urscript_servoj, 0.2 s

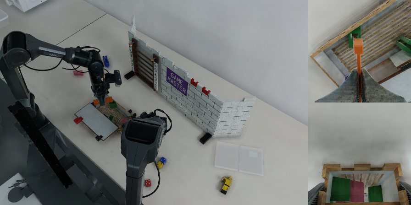R joints 31 116 -53 78 39 51, 261 3 31, -3 68 -73, -100 -4 0, 84. L joints -28 97 -56 -2 55 6, 253 169 75, -2 1 -100, -52 -85 0, 3. Camera -108 -512 1010, 43 43 -79, 70 -71 -1
servoj([0.5379, 2.0242, -0.9203, 1.3692, 0.6874, 0.8976]) # right
rq_move(39) # right
servoj([-0.4914, 1.6941, -0.9800, -0.0295, 0.9675, 0.1036]) # left
rq_move(246) # left

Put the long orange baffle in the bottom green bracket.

rq_move(144) # right
servoj([-0.4734, 1.7023, -0.9680, -0.0332, 0.9389, 0.1284]) # left
rq_move(255) # left
